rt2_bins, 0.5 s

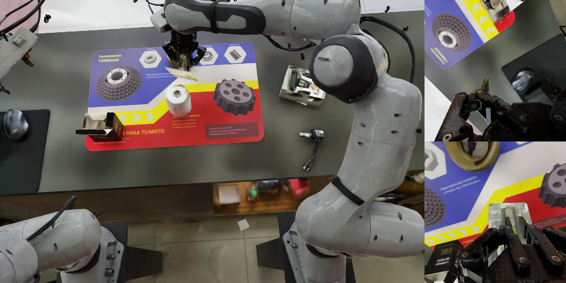R 529 30 123, -33 5 -94, -29 -95 5, 20. L 427 455 283, 1 0 -100, -84 54 -1, 88. Camera -49 -32 1054, 33 -1 -94, -6 -100 -1

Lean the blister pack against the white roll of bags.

0 128 147 111 136 126 178 255 128 128 128 128 128 128 0
